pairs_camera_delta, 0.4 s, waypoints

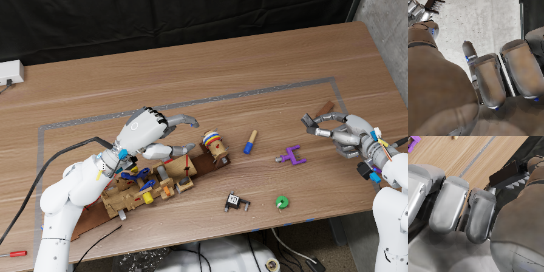R 279 -19 973, -86 7 50, -45 34 -82, 49, tips -67 -133 234, -64 -195 235, -30 -145 134, -9 -147 131, 10 -153 122. L -27 -1 915, 83 5 56, 19 -96 -19, 35, tips -63 146 224, -62 193 226, -30 153 127, -9 155 123, 10 161 115. Camera 1131, 0 -47 -88

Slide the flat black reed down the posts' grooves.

R: position x=-158 y=+5 z=-29 rotation rx=-4.7 ry=-16.1 rz=-22.2 grip=-47 index index_x=+0 index_y=+0 index_z=+0 middle middle_x=+0 middle_y=+0 middle_z=+0 ring ring_x=+0 ring_y=+0 ring_z=+0 | L: position x=+0 y=+0 z=+0 rotation rx=+0.0 ry=+0.0 rz=-0.1 grip=+1 ring ring_x=+0 ring_y=+0 ring_z=+0
